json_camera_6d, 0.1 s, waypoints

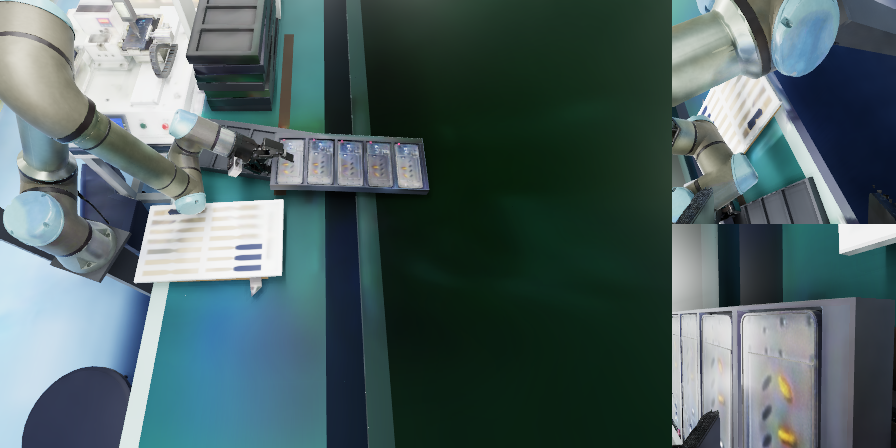R -154 -176 1037, 80 26 54, -60 33 73, 88. L -783 -402 865, 58 72 38, -50 -6 86, 88. Camera 915, 1 -42 -91
{"right": {"position": [-0.154, -0.176, 1.037], "rotation": [-0.011, 0.906, -0.424, -0.601, 0.333, 0.727], "gripper": 0.088}, "left": {"position": [-0.783, -0.402, 0.865], "rotation": [-0.644, 0.691, -0.328, -0.500, -0.057, 0.864], "gripper": 0.088}}

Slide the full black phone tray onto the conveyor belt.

{"right": {"position": [-0.142, -0.177, 1.038], "rotation": [-0.011, 0.906, -0.423, -0.598, 0.333, 0.729], "gripper": 0.088}, "left": {"position": [-0.784, -0.402, 0.865], "rotation": [-0.642, 0.692, -0.330, -0.503, -0.054, 0.863], "gripper": 0.088}}
